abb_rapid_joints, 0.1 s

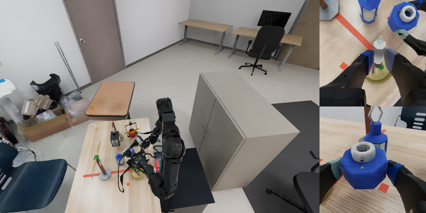R joints -4 23 -42 58 24 -3 57, 263 -88 89, 89 45 -8, 45 -89 -2, 60. L joints -23 -40 56 113 -43 12 46, 254 18 158, 39 -50 -77, -71 -70 9, 15. Camera 123 560 1116, -10 -74 -66, -99 13 0
T_ROB_R: MoveAbsJ [-4.2,22.7,-42.3,57.9,24.4,-3.0,56.6], vmax, fine, tool0;
T_ROB_R: g_MoveTo 60.2;
T_ROB_L: MoveAbsJ [-22.8,-39.7,56.5,112.7,-43.5,11.8,46.4], vmax, fine, tool0;
T_ROB_L: g_MoveTo 15.2;

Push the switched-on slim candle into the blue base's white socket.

T_ROB_R: g_MoveTo 47.5;
T_ROB_L: MoveAbsJ [-21.4,-35.5,58.5,109.0,-37.2,2.6,28.5], vmax, fine, tool0;
T_ROB_L: g_MoveTo 0.0;
